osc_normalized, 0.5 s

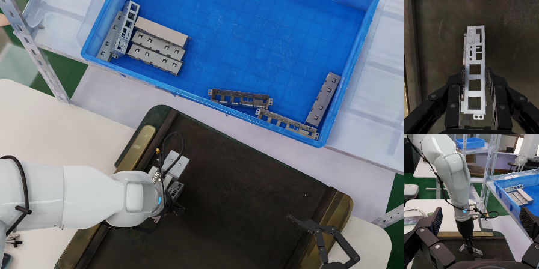R 392 -72 530, 23 97 -11, 97 -22 14, 99. L 484 167 107, 26 2 -97, -8 -100 -5, 29. Camera 223 -41 1285, 36 16 -92, 40 -92 0

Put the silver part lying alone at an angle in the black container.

[0.000, 0.000, 0.000, 0.000, 0.000, 0.000, -1.00, -0.084, 0.011, -0.163, -0.002, 0.007, 0.013, 0.16]
